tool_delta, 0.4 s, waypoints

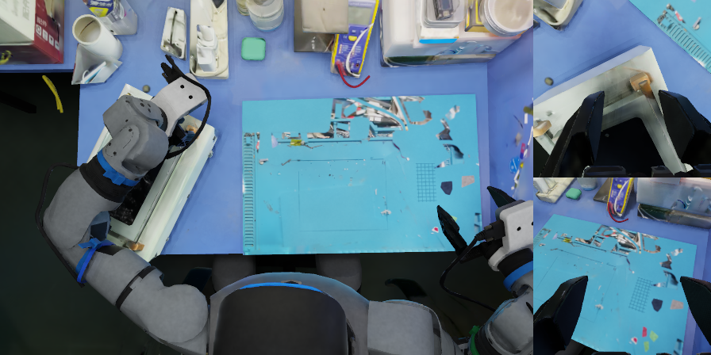R 283 652 14, -32 57 76, 94 7 35, 82. L -170 704 147, 18 97 16, 62 1 -79, 47. Camera 847, -4 100 8, 100 4 0

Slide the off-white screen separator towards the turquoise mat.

R500500500 L506508505498503504501
